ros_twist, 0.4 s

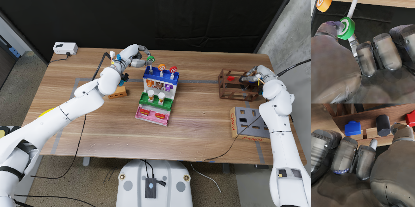R 700 -481 128, 26 21 -94, -63 78 0, 37, tips -64 -141 230, -62 -187 231, -28 -145 132, -7 -147 129, 13 -153 122. L 694 23 265, 20 -67 -71, 96 26 2, 8, tips -62 158 214, -63 176 216, -33 152 123, -12 153 120, 8 159 113. Camera 157 1 848, 46 0 -89, 1 -100 0

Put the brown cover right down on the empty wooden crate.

right_twist: {linear: {x: 0.006, y: 0.007, z: -0.051}, angular: {x: 0.00, y: 0.00, z: 0.00}}
right_gripper: {position: 0.039}
right_thumb: {thumb_x: 0.000, thumb_y: 0.000, thumb_z: 0.000}
right_index: {index_x: 0.000, index_y: 0.000, index_z: 0.000}
right_middle: {middle_x: 0.000, middle_y: 0.000, middle_z: 0.000}
right_ring: {ring_x: 0.000, ring_y: 0.000, ring_z: 0.000}
right_little: {little_x: 0.000, little_y: 0.000, little_z: 0.000}
left_twist: {linear: {x: -0.001, y: -0.002, z: -0.018}, angular: {x: 0.00, y: 0.00, z: 0.00}}
left_gripper: {position: 0.000}
left_thumb: {thumb_x: 0.000, thumb_y: 0.000, thumb_z: 0.000}
left_index: {index_x: 0.000, index_y: 0.000, index_z: 0.000}
left_middle: {middle_x: 0.000, middle_y: 0.000, middle_z: 0.000}
left_ring: {ring_x: 0.000, ring_y: 0.000, ring_z: 0.000}
left_little: {little_x: 0.000, little_y: 0.000, little_z: 0.000}
